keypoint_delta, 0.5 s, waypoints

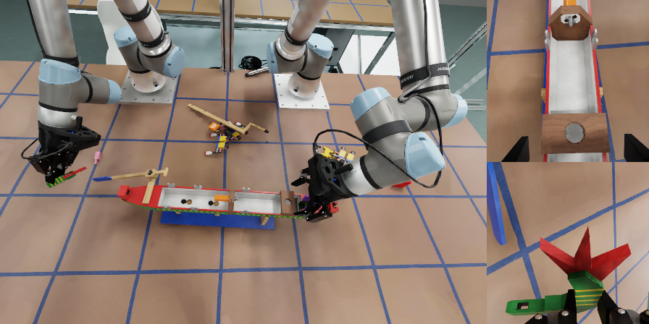R -520 579 258, -30 73 -62, -11 -67 -74, 23. L 182 553 199, -50 86 2, 4 0 100, 85. Camera 706, 6 86 50, 100 -6 0

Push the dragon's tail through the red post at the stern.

R531430494544482463524517510 L500500500500500504500500495
